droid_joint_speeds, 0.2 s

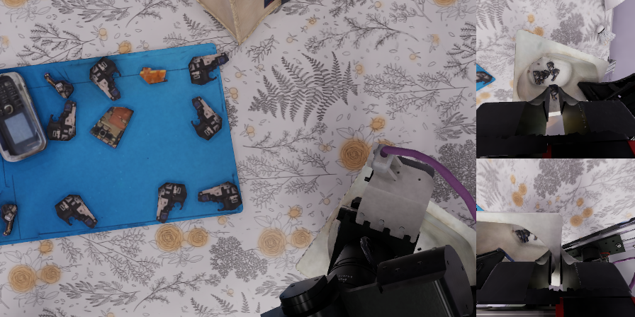R joints 6 41 45 -70 2 43, 134 -271 130, 41 1 -91, -55 -79 -26, 12. L joints -67 122 120 -58 -7 -51, 194 -168 166, 31 -41 -86, -30 -90 32, 17. Camera 307 1 849, -1 -1 -100, 0 -100 1

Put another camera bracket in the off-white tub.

[0.00, 0.00, 0.00, 0.00, 0.00, 0.00, 1.00, 0.03, -0.21, 0.01, -0.06, -0.06, -0.11, 0.60]
